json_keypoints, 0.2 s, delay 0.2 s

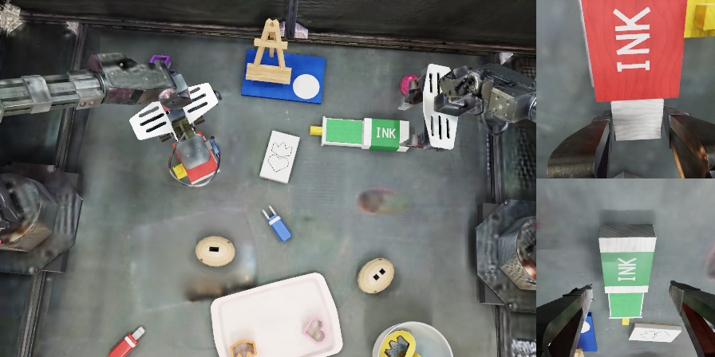R 220 -226 78, 0 26 -97, -100 -1 0, 64. L 187 194 58, 0 0 -100, -53 85 0, 38. Camera -149 16 1015, 25 1 -97, 7 -100 1
{"right": {"points": [220.3, -256.8, 194.0, 261.8, -225.3, 78.0, 177.7, -226.1, 78.2]}, "left": {"points": [187.2, 193.3, 178.5, 172.2, 218.1, 58.5, 202.6, 169.0, 58.4]}}

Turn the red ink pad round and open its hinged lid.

{"right": {"points": [220.3, -257.0, 193.7, 262.2, -225.3, 77.8, 177.2, -226.2, 78.0]}, "left": {"points": [175.0, 160.8, 179.4, 175.6, 170.3, 59.4, 175.4, 150.4, 59.4]}}
